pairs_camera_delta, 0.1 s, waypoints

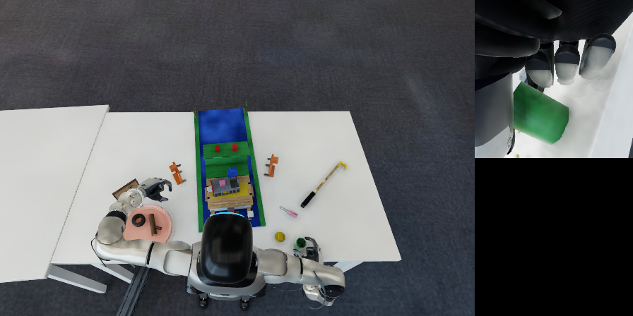R 236 323 1075, -65 -35 68, -72 58 -38, 53, tips -17 -64 127, -17 -132 125, -1 -83 78, 13 -85 73, 29 -88 66. L -255 136 1076, 68 50 54, 20 -83 52, 30, tips 20 69 134, 19 111 132, 19 80 82, 32 83 74, 44 86 63. Camera 1119, 2 -51 -86

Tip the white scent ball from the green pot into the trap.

R: position x=+0 y=+0 z=+0 rotation rx=+0.3 ry=+0.2 rz=+0.3 grip=-40 thumb thumb_x=+4 thumb_y=-10 thumb_z=-1 index index_x=+3 index_y=+11 index_z=+0 | L: position x=-1 y=+0 z=+0 rotation rx=+0.0 ry=+0.3 rz=-0.2 grip=+4 thumb thumb_x=+0 thumb_y=+1 thumb_z=+0 index index_x=+0 index_y=-1 index_z=+0
